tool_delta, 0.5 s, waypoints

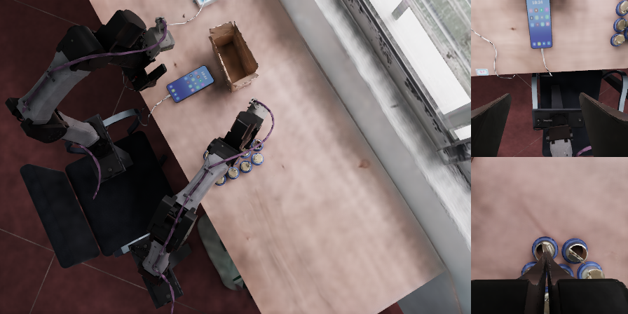R 40 1224 278, 36 76 54, 84 0 -55, 0. L -243 973 397, 42 88 22, 45 1 -89, 87. Camera 1289, 0 99 16, 100 0 0

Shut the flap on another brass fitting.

R480492513500493527500 L500500500500500500501
